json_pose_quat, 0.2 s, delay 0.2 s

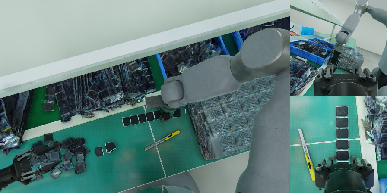R 356 -100 12, 0 14 -99, 100 0 0, 47. L 249 261 283, 23 -96 -16, -91 -27 32, 51. Camera 145 5 1157, 25 -5 -97, -21 -98 0
{"right": {"position": [0.356, -0.100, 0.012], "rotation": [0.051, -0.705, -0.706, -0.048], "gripper": 0.047}, "left": {"position": [0.249, 0.261, 0.283], "rotation": [0.477, 0.668, -0.369, 0.436], "gripper": 0.051}}

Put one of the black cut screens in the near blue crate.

{"right": {"position": [0.356, -0.099, 0.012], "rotation": [0.051, -0.704, -0.707, -0.049], "gripper": 0.024}, "left": {"position": [0.250, 0.261, 0.283], "gripper": 0.052}}
